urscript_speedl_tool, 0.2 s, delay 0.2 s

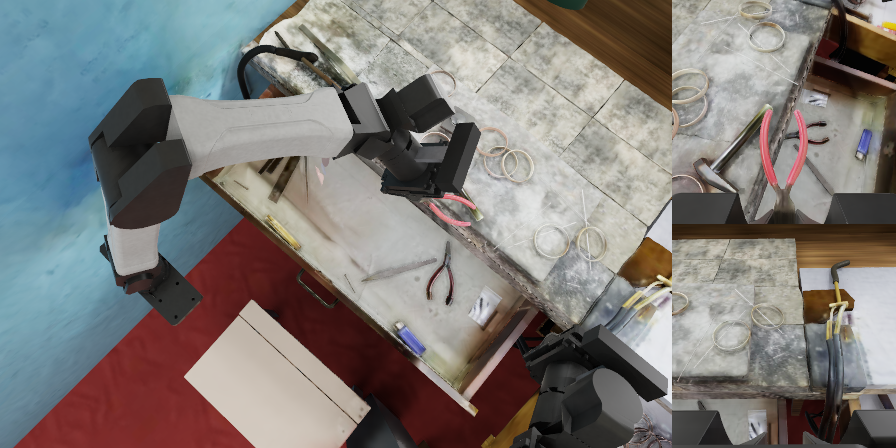R 333 685 -21, 55 57 61, 74 1 -67, 31. L 128 686 227, 60 76 -26, -38 -2 -93, 16. Camera 755, -1 97 24, 100 1 0

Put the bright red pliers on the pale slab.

speedl(in_tool([0.000, 0.000, 0.000, 0.00, 0.00, 0.00]), a=5) # right
rq_move(149) # right
speedl(in_tool([0.117, -0.080, 0.127, 0.15, 0.00, -0.13]), a=5) # left
rq_move(248) # left
